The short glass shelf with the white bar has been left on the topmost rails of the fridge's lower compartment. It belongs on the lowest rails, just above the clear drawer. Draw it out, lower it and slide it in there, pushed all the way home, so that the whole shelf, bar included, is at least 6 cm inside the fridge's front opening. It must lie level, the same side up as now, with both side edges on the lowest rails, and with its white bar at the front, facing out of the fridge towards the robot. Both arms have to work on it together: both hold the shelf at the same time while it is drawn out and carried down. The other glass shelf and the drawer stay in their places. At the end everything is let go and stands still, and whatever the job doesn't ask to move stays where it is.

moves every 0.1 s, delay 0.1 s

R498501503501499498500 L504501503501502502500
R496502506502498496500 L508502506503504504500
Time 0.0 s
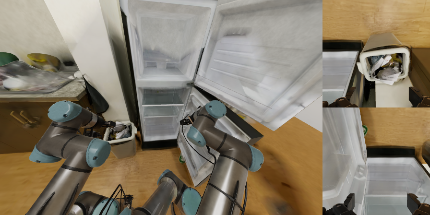C539 R555626361494587549401500488088 L417625347494588547401499489087

R491506514505496490500 L519506514507508510500
R486509521507493485500 L529509522510513514500
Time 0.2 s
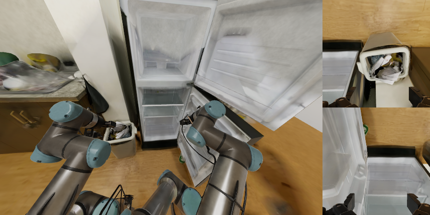C539 R555626362495587549401502487088 L418625348494587548400498491087

R481513530510490478500 L541512531514518520500
R477515536512488473500 L549514539517522524500
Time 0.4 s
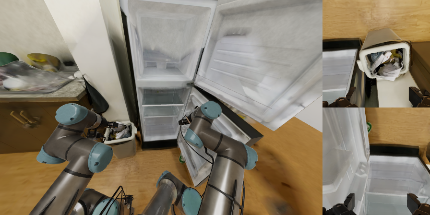C539 R554627364499586551402508485088 L421626350491585552400493495087

R475517542514487470500 L556516545520525528500
R474517545515486468500 L560517548521527530500
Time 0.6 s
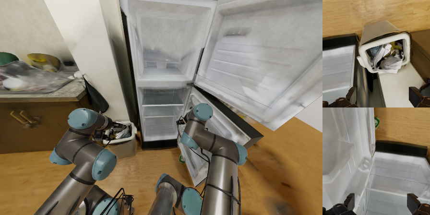C539 R551628368506583555404520480088 L426628355488581558402483503087

R474518547516485467500 L562518550522528531500
R474518547516485466500 L563518551523529532500
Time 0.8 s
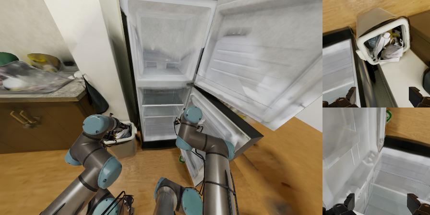C539 R549631374513578561409534476088 L433630361485573566405470512087

R476518547516485465500 L562518552523529532500
R477519547516485465500 L561519553523529533500
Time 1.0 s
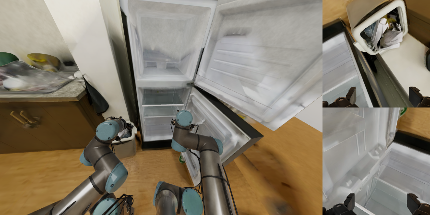C539 R546633380520571567416548474088 L441632367485565575412456520087

R479519547516485465465 L560519553523528533465
R481519547516485465465 L559519554522528533465
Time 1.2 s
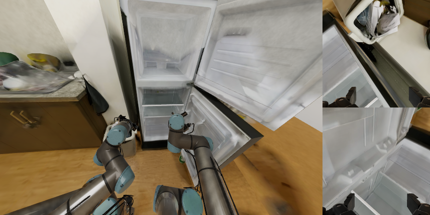C539 R543635386525563573426561472088 L448634374487555582422443526087

R483519547516485465465 L557520554522528533465
R485519547516485465490 L556520554522528533490
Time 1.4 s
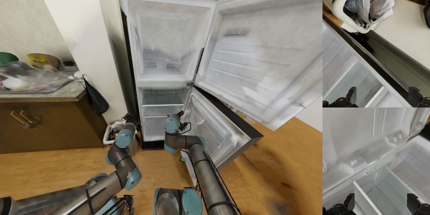C539 R541637392529554579438573472084 L456636381490545589434430528079

R487519546516485465472 L554520555523528533481
R489519546515485466487 L552520556523528533495
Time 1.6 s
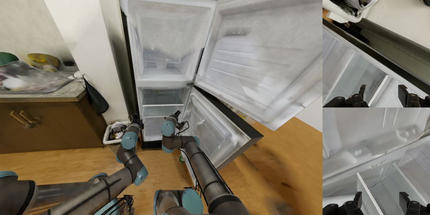C539 R539639398531544584451583474059 L463638388495537593448420529055

R491519544515486467500 L549520554522527531500
R493518542514486469500 L546518553522526530500
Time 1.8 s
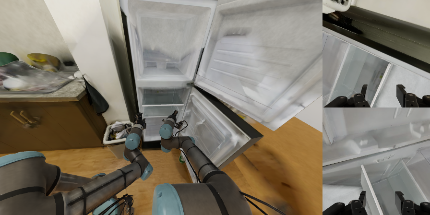C539 R538641404531534589465591477053 L469641395502528596462411527052

R494516537512488472500 L540516547519523526500
R497514533511489475500 L535514542517520523500
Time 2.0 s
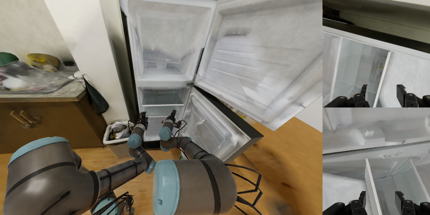C539 R537643409529524593479596481053 L475643401510520597477405522052

R498510526509492481500 L527510532513516518500
R499508520507494485500 L521508525510512514500
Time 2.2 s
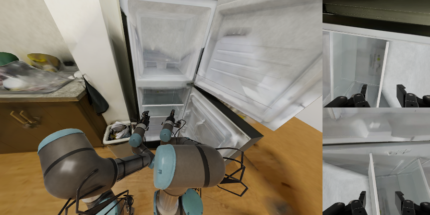C539 R536645413527517595490598485053 L479645406517515597488402517052

R499505513504496491500 L514505516507508509500
R500503508502498494500 L508503510504504505500
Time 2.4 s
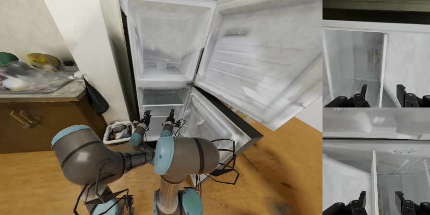C539 R536646416525512596497599488053 L482646410522511597495401513052

R500502504501499497500 L505501505502502502500
R500501502 L502500503
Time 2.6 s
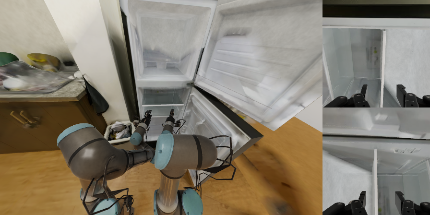C539 R536646417524510596500599489053 L483647411524510597498401511052

hold
hold
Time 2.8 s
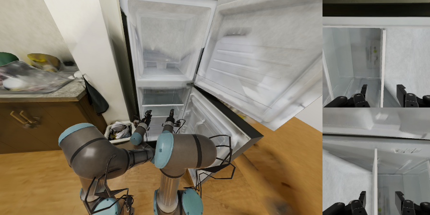C539 R536647417524510597501599490053 L483647411524510597499401510052

hold
hold
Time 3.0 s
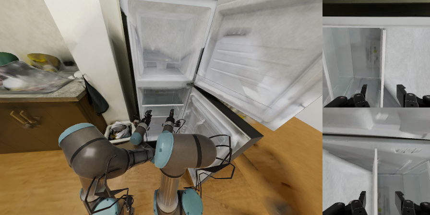C539 R536647417524510597501599490053 L483647411524510597499401510052

R502500508 L502500508501500500500
R504500516502500500500 L504500516
R507500532503500500487 L508500532503500501487
R510501546504500501487 L511500546504500501487
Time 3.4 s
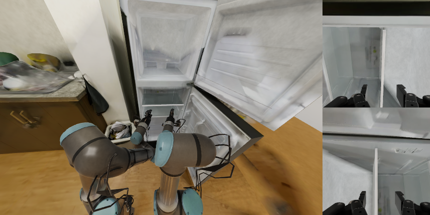C539 R536647419524509597501600490053 L484647413524509597499400510052

R513501558505500501478 L513500559506501501478
R514501566506500501478 L515500567506501501479
